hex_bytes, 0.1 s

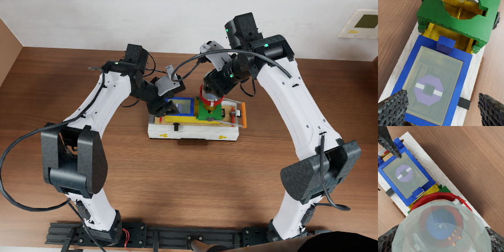R 86 570 432, -36 87 34, 67 -1 74, 63. L -36 665 416, 64 76 12, 29 -10 -95, 60. Camera 836, 2 89 45, 100 -2 0

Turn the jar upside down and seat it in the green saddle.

7F87FD80E800800800C03800800800800800800534
